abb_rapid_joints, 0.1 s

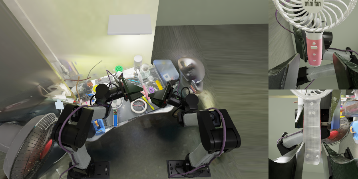R joints 4 102 29 83 -61 103, 314 -64 189, 42 90 9, -3 11 -99, 30. L joints -17 108 43 71 54 -95, 342 -16 192, 32 -94 6, -2 6 100, 58. Camera -11 14 860, 48 0 -88, -2 -100 -1
T_ROB_R: MoveAbsJ [3.8,102.1,29.0,83.4,-61.1,103.0], vmax, fine, tool0;
T_ROB_R: g_MoveTo 29.5;
T_ROB_L: MoveAbsJ [-16.7,108.2,43.4,70.7,54.4,-95.0], vmax, fine, tool0;
T_ROB_L: g_MoveTo 57.9;

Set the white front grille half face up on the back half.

T_ROB_R: MoveAbsJ [3.9,103.0,27.4,89.2,-60.1,106.9], vmax, fine, tool0;
T_ROB_R: g_MoveTo 0.0;
T_ROB_L: MoveAbsJ [-16.2,110.3,42.6,77.8,56.2,-97.6], vmax, fine, tool0;
